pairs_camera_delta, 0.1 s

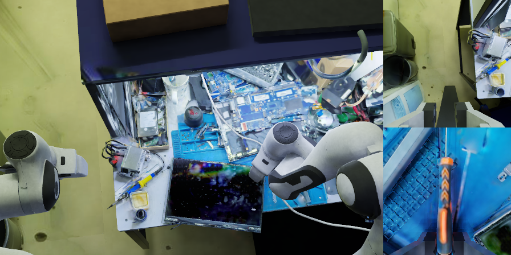R 259 109 1583, 0 33 94, -65 72 -25, 15. L -371 131 1274, -3 34 94, 100 -6 5, 19. Camera 1548, 0 -33 -94

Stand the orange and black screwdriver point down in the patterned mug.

R: position x=+2 y=+2 z=+0 grip=-15 | L: position x=+0 y=+0 z=+0 grip=+1
